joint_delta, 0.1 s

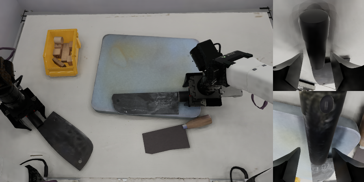R joints 22 100 61 -42 4 114, 313 -148 59, 16 1 -99, -99 -4 -16, 63. L joints 21 101 55 -44 -3 -21, 231 389 17, -6 4 -100, 71 -70 -7, 58. Camera 1 8 736, 43 3 -90, 1 -100 -3

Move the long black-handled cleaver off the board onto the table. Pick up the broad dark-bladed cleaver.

R500502485517489501501 L497501502502490492499
